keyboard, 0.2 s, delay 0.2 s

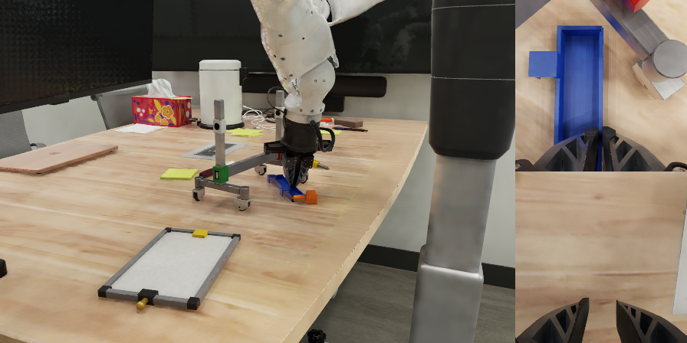R 100 134 1218, -20 98 5, -92 -21 32, 19. L 79 279 879, -6 97 25, 97 0 25, 3. Camera 294, 0 27 96, 100 0 0

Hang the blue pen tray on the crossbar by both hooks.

R> x1 L> d2 r4 s6 x3
